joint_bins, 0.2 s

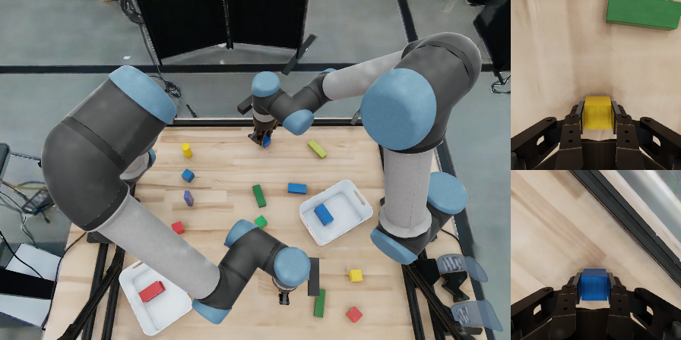R joints -227 -66 117 -141 -90 -1, 292 -14 35, 0 0 -100, 69 -72 0, 28. L joints -215 -64 115 -141 -90 -30, -189 -58 33, 1 1 -100, -100 8 -1, 28. Camera -309 15 1029, 43 0 -90, -1 -100 -1

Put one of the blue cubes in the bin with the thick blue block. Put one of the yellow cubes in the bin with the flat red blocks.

128 128 128 128 128 128 0 128 128 128 128 128 128 1
